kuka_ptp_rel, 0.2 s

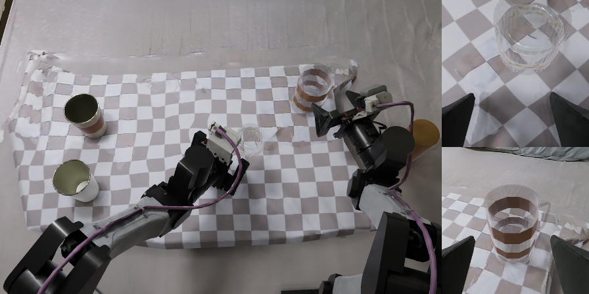R joints -18 90 34 57 -37 1, 427 -283 127, 95 32 1, 32 -95 -1, 86. L joints -41 96 44 24 -2 -1, 337 -38 22, 69 -55 -47, -63 -78 0, 87. Camera 7 -23 855, 40 0 -92, -5 -100 -2

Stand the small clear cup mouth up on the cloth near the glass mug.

R: PTP_REL {A1 0.04, A2 0.12, A3 -0.08, A4 0.21, A5 0.04, A6 0.00}
R: GRIP(87.0)
L: PTP_REL {A1 -0.02, A2 -0.03, A3 -0.02, A4 0.06, A5 -0.05, A6 -0.10}
L: GRIP(86.7)
